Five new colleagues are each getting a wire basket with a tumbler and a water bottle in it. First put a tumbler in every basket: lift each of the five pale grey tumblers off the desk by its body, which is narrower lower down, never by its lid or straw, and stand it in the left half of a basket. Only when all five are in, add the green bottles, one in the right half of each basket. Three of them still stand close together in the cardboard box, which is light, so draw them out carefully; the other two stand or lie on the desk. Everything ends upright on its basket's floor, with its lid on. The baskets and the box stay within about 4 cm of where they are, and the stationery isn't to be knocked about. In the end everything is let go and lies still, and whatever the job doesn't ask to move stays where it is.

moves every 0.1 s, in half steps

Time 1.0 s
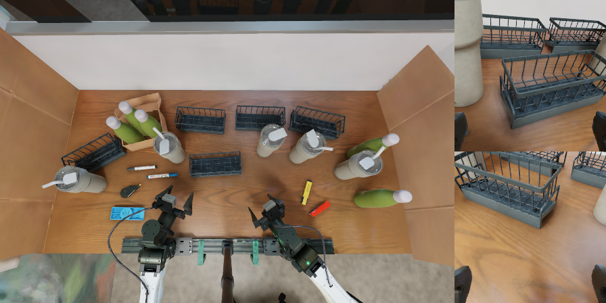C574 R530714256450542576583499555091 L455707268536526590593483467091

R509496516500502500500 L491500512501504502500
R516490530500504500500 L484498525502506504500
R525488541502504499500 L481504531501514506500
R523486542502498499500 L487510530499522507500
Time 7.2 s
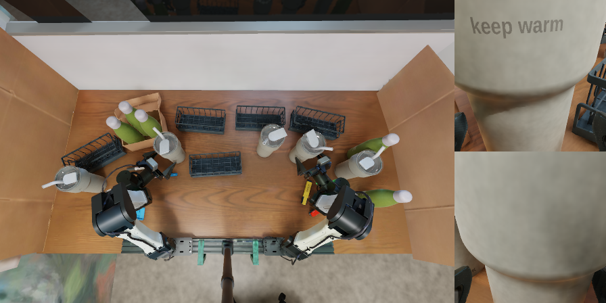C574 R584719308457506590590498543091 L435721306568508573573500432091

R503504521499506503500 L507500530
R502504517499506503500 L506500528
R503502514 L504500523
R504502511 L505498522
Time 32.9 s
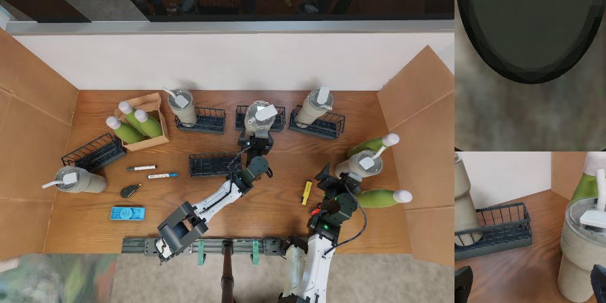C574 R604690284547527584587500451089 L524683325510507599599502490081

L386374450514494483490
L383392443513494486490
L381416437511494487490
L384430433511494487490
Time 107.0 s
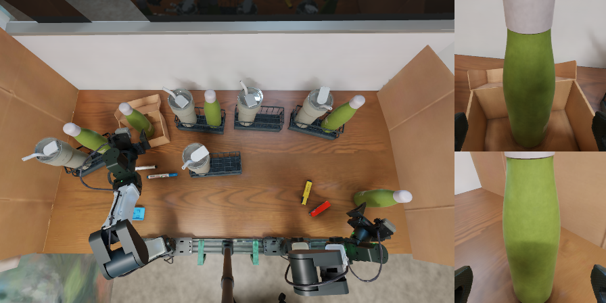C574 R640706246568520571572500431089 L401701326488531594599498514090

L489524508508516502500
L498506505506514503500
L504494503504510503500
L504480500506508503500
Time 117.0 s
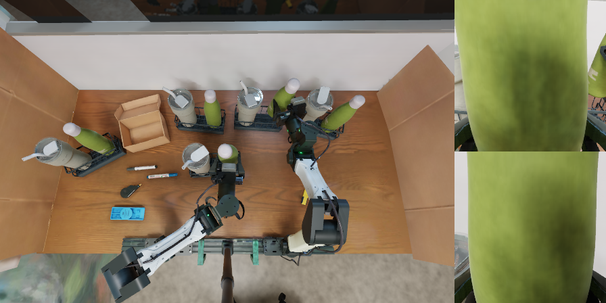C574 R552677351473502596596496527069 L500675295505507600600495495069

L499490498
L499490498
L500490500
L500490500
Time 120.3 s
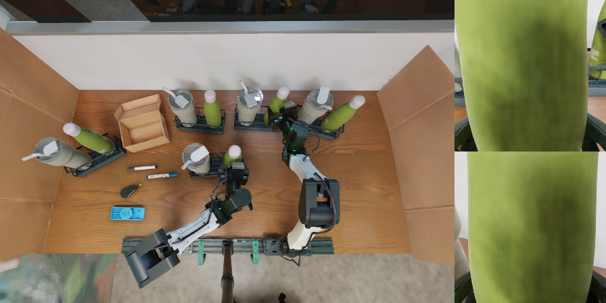C574 R552701356472516595596498528069 L504699298502521598600506496069

R502536495489502501490 L492524507
R502536495489502501490 L492518507
R503536494489502501490 L492514507
R502536495489502501490 L492514507
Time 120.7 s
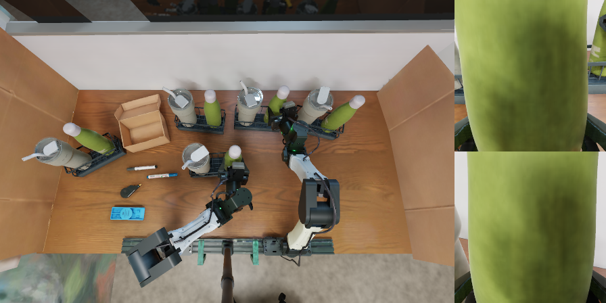C574 R552701356472516595596498528069 L505700298502522598600507497068

R503534494489502501490 L492512507
R503534494491502500490 L492512507
R502534495491502500490 L492512507
R503534494489502501490 L492512507
R502534495489502501490 L492512507
R502534495489502501490 L492512507
R503534494491502500490 L493512504
R503534494491502500490 L495510503
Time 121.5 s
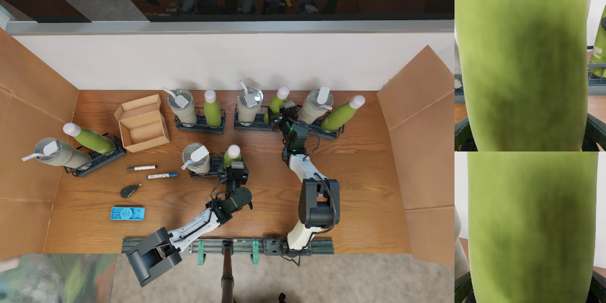C574 R552701356472516595596498528069 L504700299501522598600505498068

R502534495489502501490 L496510502
R502534495489502501490 L496510502
R503534494489502501490 L496510502
R502534495491502500490 L496510502
R502534495491502500490 L496510502
R502534495489502501490 L496510502
R503534494489502501490 L496510502
R502534495489502501490 L496510502
R503534494491502500490 L496510502
R503534494491502500490 L497510499
R502534495489502501490 L497510499
R502534495489502501490 L497510499
R502534495489502501490 L497510499
R502534495491502500490 L497510499
R503534494491502500515 L497510499497500504516
R502534495489502501515 L497510499497500504516
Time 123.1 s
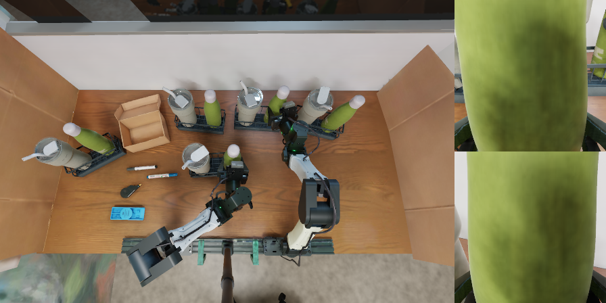C574 R552701356472516595596498528076 L504700299500523597600506498076

R503534494489502501513 L497510499499500503513
R503534494489502501500
R504534495489502501500
R504534495489502501500
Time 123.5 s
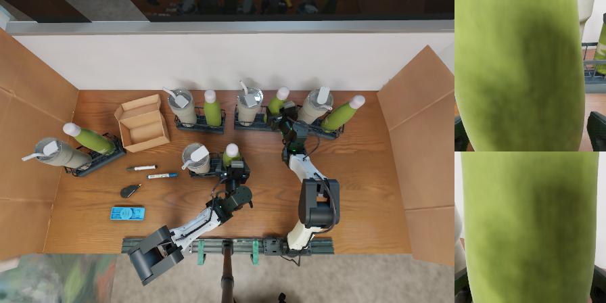C574 R551701356472516595596498528083 L504701299500523597600506499083

R508532477489502501500 L501484477503502496500
R514528458488502500500 L500472459503502496500
R520524437488502500500 L497466440
R523510421491502500500 L496460427505500493500
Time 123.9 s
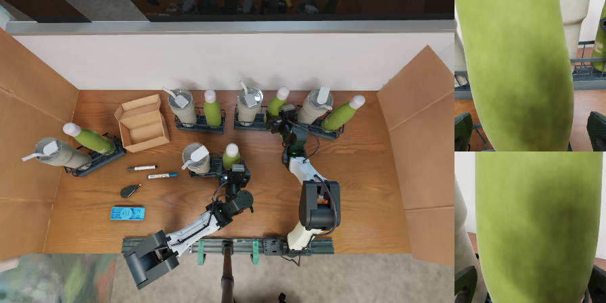C574 R551703352472518594596499529083 L504699294500523597600508498083

R527486417494506501507 L493460442501502490508
R535478417493510499507 L490464457500502491508
R539476413488522500500 L491450484499508489500
R545482407482534501500 L496436502496514489500
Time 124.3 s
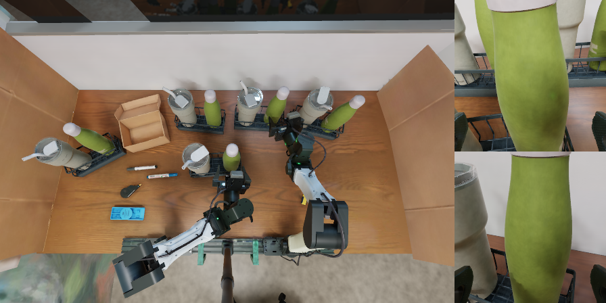C574 R554695341476519595597499525089 L502695289501525597600508497090

R547486411482540501500 L501412511495522487500
R549490419485542501500 L505386518496528484500
R541502430486536503500 L509368504499532485500
R540516435486534503500 L515364490500534488500
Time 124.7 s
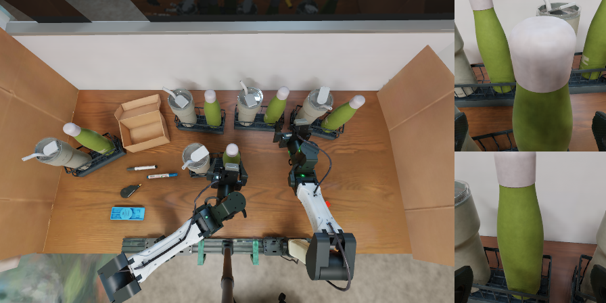C574 R559686331491521597600498510089 L500681292510529595599505488090

R531528453486524503500 L516378480501532490500
R523538467486518503500 L513390477504528491500
R518546474486512503500 L509408479502524492500
R514546476486510503500 L506420481503520494500
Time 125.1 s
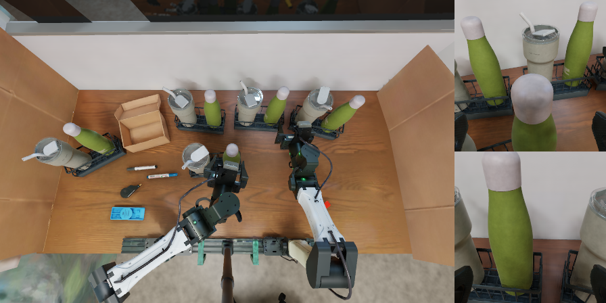C574 R561685328497521598600498504089 L501667289521529593597503477090

R512546475486508503500 L506440485503516494500
R510544476486506503500 L505458488503512494500
R508544477488506502500 L503470489502508495500
R508542477488506502500 L501472490503506494500
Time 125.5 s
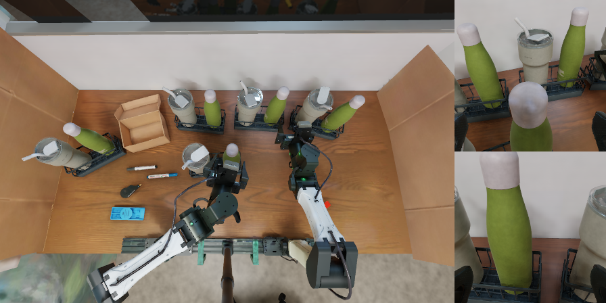C574 R561685328497522598600499503089 L501665289524530592597503474090

R508542477488506502500 L501468490503506494500
R510542476488506502500 L501468490503506494500
R510542476488506502500 L501468490503506494500
R508542477488506502500 L501470490503506494500
R510542476488506502500 L500470491503506494500
R510542476488506502500 L500470491503506494500
R510542476488506502500 L500470491503506494500
R508542477488506502500 L500470491503506494500
R510542476488506502500 L500470491503506494500
R508532482490506503500 L501472493503504494500
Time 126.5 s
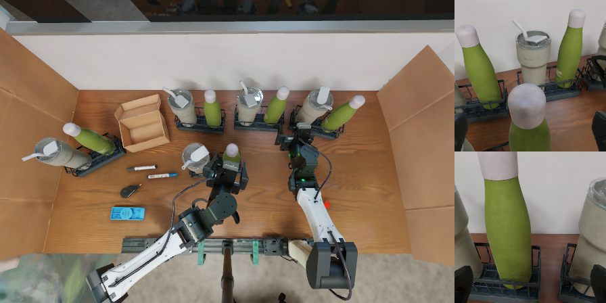C574 R561687327498524597600499503089 L501664288525529592596502473090

R508526485492504502500 L500476496504504495500
R508526485492504502500 L500480496503502496500
R506526485492504502500 L499480494
R506526485492504502500 L499480494503502496500
R508526485492504502500 L500480496504502495500
R508526485492504502500 L500480496504502495500
R506526485492504502500 L499480494503502496500
R506526485492504502500 L499480494503502496500
R506526485492504502500 L500480496504502495500
R506526485492504502500 L500480496504502495500
R506526485492504502500 L500482496503502496500
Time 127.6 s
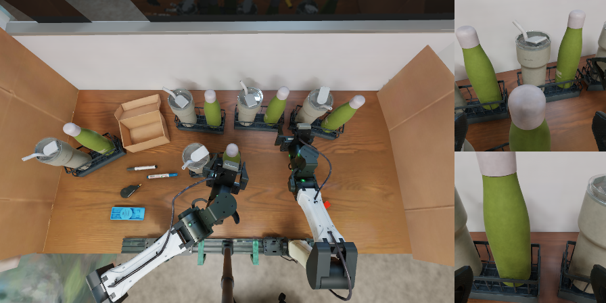C574 R562688327498525597600499502089 L501664288525529592596502473090

R505520488494504501500 L499480494503502496500
R504510491 L500480496504502495500
R503504496 L500480496504502495500
R501504497 L499480494503502496500
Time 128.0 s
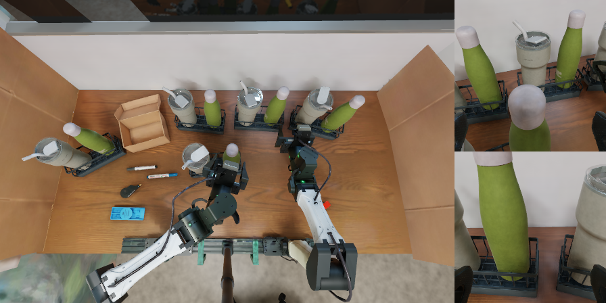C574 R562690326500527596600500500089 L501664288525529592596502473090

R501504497 L501482493503502496500
R501504497 L500480496504502495500
R501504497 L500480496503502494500
R499504498 L499480494503502496500
R499504498 L501480493503502496500
R499504498 L500480496503502494500
R499504498 L500480496503502494500
R499504498 L499482494503502496500
R499504498 L500482496503502496500
R499504498 L500480496504502495500
L500480496504502495500
L499482494503502496500
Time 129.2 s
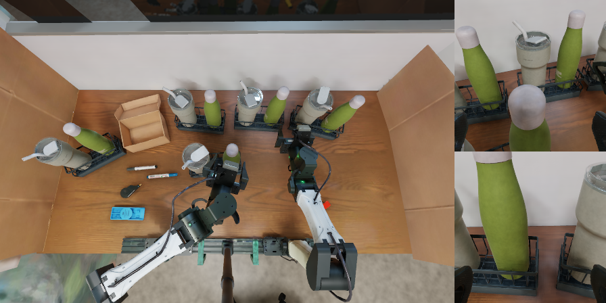C574 R562690326500527596600500500089 L501663288525529592596502473090

done
